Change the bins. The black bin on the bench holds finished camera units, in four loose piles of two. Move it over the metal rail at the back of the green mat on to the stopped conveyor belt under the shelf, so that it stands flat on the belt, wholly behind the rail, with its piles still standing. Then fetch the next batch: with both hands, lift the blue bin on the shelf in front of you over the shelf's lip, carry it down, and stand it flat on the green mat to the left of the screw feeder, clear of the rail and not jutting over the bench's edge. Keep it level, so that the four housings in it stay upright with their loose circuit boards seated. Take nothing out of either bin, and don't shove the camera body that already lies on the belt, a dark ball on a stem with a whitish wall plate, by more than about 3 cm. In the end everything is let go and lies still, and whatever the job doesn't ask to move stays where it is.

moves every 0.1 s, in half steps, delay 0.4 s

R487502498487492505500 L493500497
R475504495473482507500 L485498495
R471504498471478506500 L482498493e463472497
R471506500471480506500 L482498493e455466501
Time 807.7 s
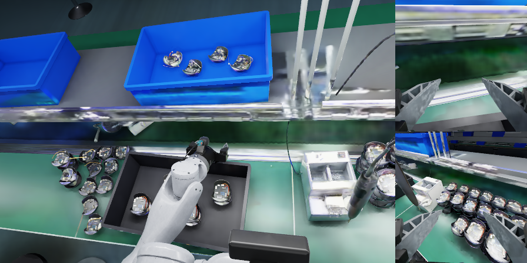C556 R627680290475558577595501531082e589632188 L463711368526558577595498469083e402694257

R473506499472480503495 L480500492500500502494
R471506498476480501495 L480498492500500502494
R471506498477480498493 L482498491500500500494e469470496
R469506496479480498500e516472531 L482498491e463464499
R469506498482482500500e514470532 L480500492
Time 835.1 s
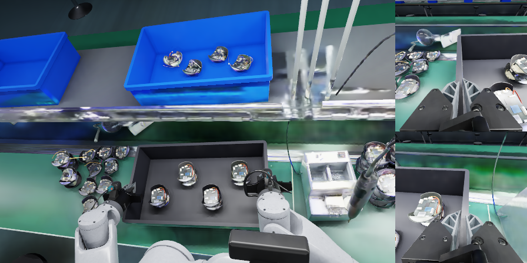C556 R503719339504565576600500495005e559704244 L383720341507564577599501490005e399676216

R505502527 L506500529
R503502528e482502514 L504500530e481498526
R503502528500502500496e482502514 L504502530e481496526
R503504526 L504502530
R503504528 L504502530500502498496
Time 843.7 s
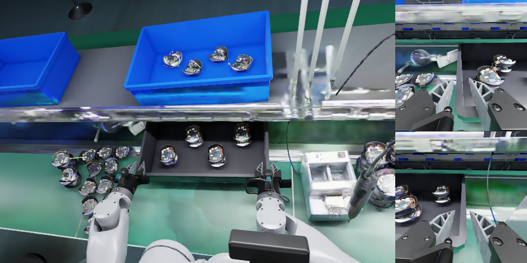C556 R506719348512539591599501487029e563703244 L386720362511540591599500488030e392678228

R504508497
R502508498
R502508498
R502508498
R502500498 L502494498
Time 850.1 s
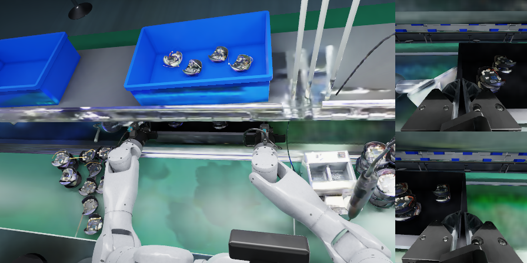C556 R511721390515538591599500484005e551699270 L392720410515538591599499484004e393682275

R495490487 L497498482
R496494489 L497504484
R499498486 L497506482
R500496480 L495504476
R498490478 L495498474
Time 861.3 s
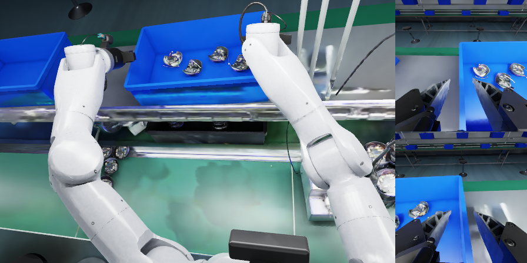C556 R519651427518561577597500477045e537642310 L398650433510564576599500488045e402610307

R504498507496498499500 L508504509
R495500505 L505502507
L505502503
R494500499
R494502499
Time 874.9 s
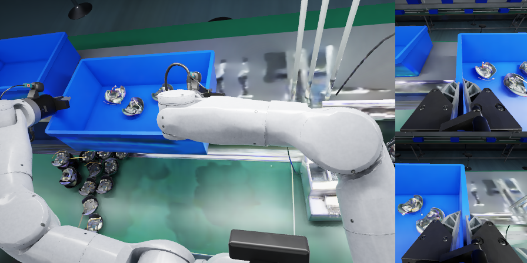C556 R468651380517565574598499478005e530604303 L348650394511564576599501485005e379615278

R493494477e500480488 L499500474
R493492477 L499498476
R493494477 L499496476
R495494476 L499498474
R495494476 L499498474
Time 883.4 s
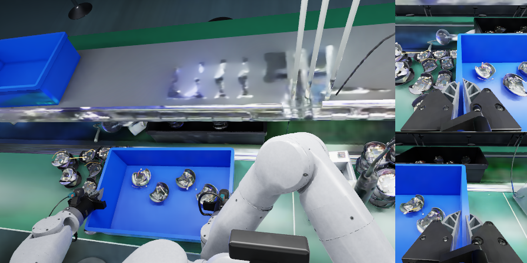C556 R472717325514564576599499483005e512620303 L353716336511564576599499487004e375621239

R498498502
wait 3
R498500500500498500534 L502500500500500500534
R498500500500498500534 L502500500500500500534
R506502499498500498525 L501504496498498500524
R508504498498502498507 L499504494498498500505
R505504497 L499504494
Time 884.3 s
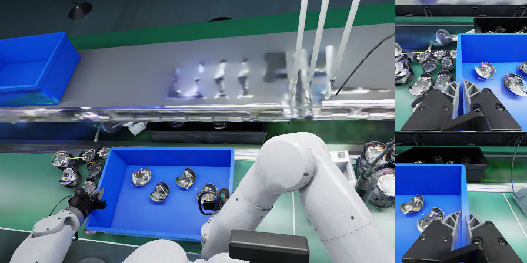C556 R472716326513564576599500483009e512620303 L353716337511563577599500486009e375621239

R504502497 L499504496
R502502498
R502490502 L498490502
R501478504 L499478504
R500470510 L500470508
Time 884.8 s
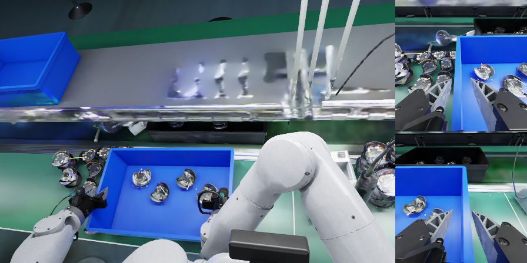C556 R472716326512564576599500483037e513620304 L353716337511563577599500487037e375621239

R500470512 L500470510
R500470512 L500472512
R501470514 L502472512
R501470514 L502472512
R501468514 L502470512
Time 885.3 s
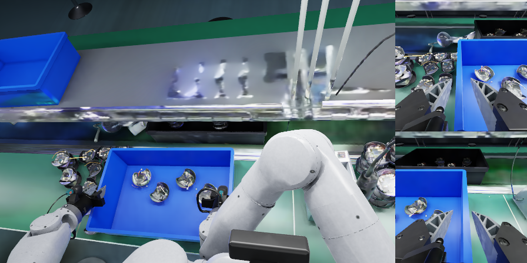C556 R472713327513564575599500484037e515618304 L353712338510564576599500487037e376620237

R500468512 L502470512
R501470514 L502470512
R501472514 L502472512
R502482508 L501484506
R501492504e499488494 L502494502
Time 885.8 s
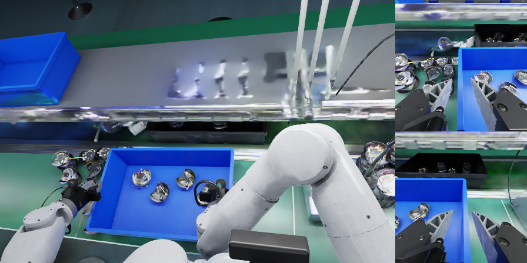C556 R472706329513564575599500484037e518613304 L353705340510564576599500487037e377618236

R502496502
R498496502
hold
hold
hold
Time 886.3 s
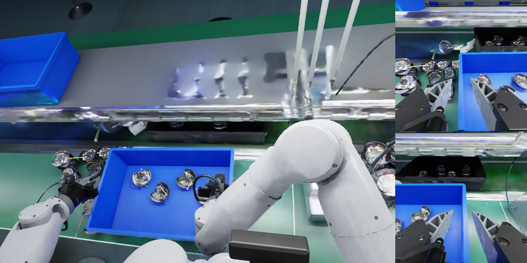C556 R472702331513565575599500483037e521610303 L353701342510564577599500487037e377617235

hold
hold
hold
hold
hold
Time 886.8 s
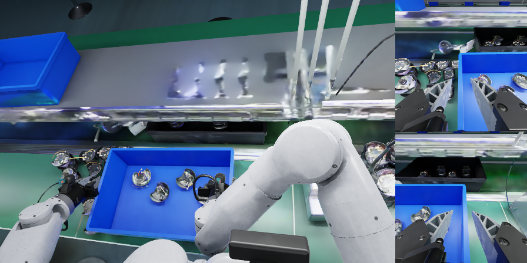C556 R472701331513564575599500483037e520610303 L353701342510564577599500487037e377617235

hold
hold
hold
hold
hold
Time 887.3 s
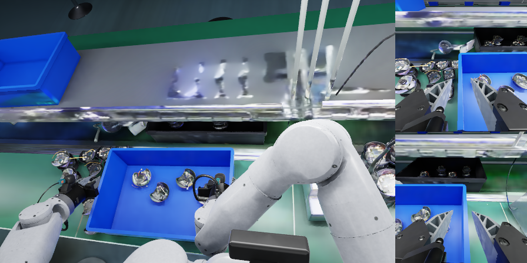C556 R472701331513564576599500483037e520610303 L353701342510564577599500487037e377617235

hold
hold
hold
hold
hold
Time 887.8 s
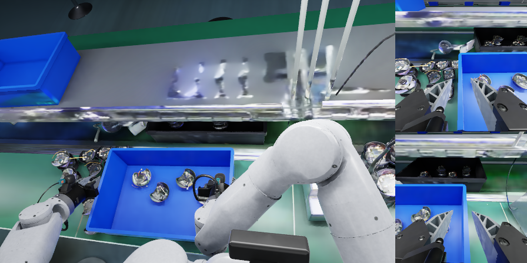C556 R472701331513564576599500483037e520610303 L353701342510564577599500487037e377617235

done
